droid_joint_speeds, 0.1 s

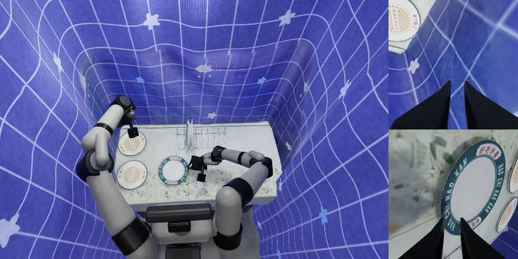R joints -54 37 -87 -81 -59 -31 0, 362 -35 51, 1 64 -77, 0 77 64, 19. L joints -113 30 -112 -63 -3 -32 -80, 469 306 376, 1 62 -78, -61 63 49, 16. Camera -124 -36 1270, 52 -3 -85, -6 -100 0

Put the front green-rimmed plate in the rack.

[0.06, -0.04, 0.02, 0.10, -0.06, -0.04, 0.08, 0.79, 0.00, 0.00, 0.00, 0.00, 0.00, 0.00, 0.00, 0.82]
